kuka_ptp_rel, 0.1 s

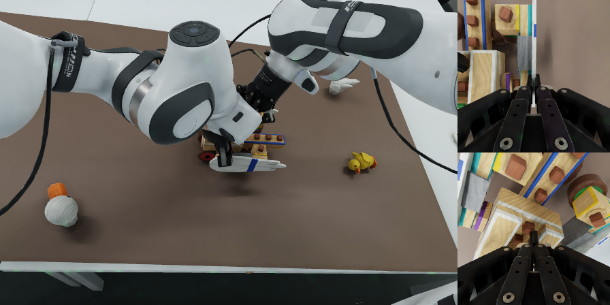R joints 24 5 -5 -119 32 113 61, 453 -117 131, -29 40 -87, -83 -55 2, 0. L joints -27 7 -29 -122 -10 141 43, 364 -91 122, 1 -29 -96, -100 -4 1, 6. Camera 8 11 714, 52 -15 -84, -2 -99 16

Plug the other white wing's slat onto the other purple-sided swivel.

L: PTP_REL {A1 -0.01, A2 0.06, A3 0.00, A4 0.07, A5 0.05, A6 0.00, A7 -0.03}
L: GRIP(0.0)
